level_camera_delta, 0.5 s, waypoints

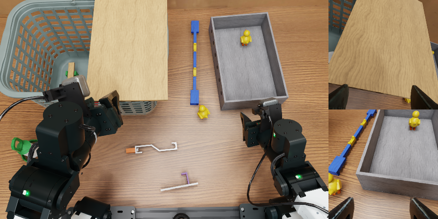R 223 755 256, -19 52 83, 97 1 22, 54. L -154 561 229, 15 52 84, 92 -38 7, 60. Camera 895, -3 94 34, 100 4 0

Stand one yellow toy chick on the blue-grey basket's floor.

R599425469539542502501 L633477540465510467501
